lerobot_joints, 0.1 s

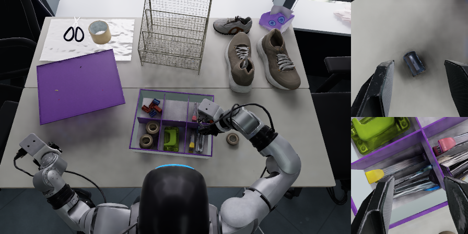R joints -81 -64 57 -3 64 64 34, 307 -97 94, 18 48 -86, 86 -51 -10, 44. L joints -13 38 53 -10 -63 75 46, 224 445 66, 46 59 -66, 78 -63 -2, 45. Camera -2 7 851, 41 -1 -91, 1 -100 1
{"right_j1.pos": -80.9, "right_j2.pos": -63.6, "right_j3.pos": 56.8, "right_j4.pos": -3.1, "right_j5.pos": 63.6, "right_j6.pos": 63.9, "right_j7.pos": 34.0, "right_grip.pos": 55, "left_j1.pos": -12.8, "left_j2.pos": 37.6, "left_j3.pos": 53.0, "left_j4.pos": -9.9, "left_j5.pos": -62.5, "left_j6.pos": 75.0, "left_j7.pos": 45.6, "left_grip.pos": 56}

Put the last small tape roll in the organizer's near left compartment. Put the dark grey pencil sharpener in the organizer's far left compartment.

{"right_j1.pos": -78.7, "right_j2.pos": -70.6, "right_j3.pos": 59.9, "right_j4.pos": -2.1, "right_j5.pos": 57.6, "right_j6.pos": 57.4, "right_j7.pos": 42.1, "right_grip.pos": 57, "left_j1.pos": -12.5, "left_j2.pos": 37.7, "left_j3.pos": 52.6, "left_j4.pos": -9.9, "left_j5.pos": -63.8, "left_j6.pos": 74.9, "left_j7.pos": 46.1, "left_grip.pos": 57}
